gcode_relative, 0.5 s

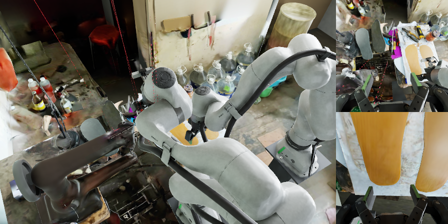R 281 118 52, -10 5 -99, 19 -98 -7, 90. L 347 353 397, 48 -2 -88, -1 -100 2, 90. Camera -266 591 1173, 55 -30 -78, -47 -88 1

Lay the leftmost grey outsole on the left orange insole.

T1 G91 G1 X13.2 Y-51.9 Z15.8 A2.8 B-0.6 C-1.7 S90.8
